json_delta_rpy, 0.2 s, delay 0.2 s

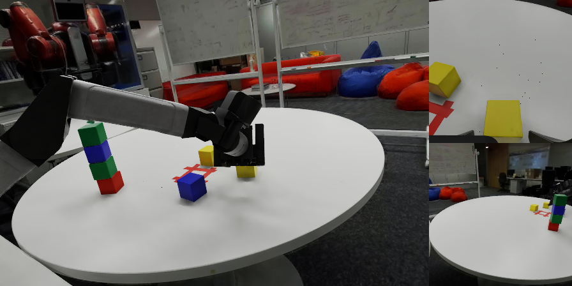R 585 -252 41, 83 31 -46, 34 -94 -3, 74. Camera 45 -583 328, 75 57 -32, 55 -82 -16

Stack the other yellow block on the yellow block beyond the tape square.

{"arm": {"position": {"x": 3.8, "y": 1.0, "z": -3.7}, "rotation": {"roll": -0.1, "pitch": -0.1, "yaw": -0.1}}}
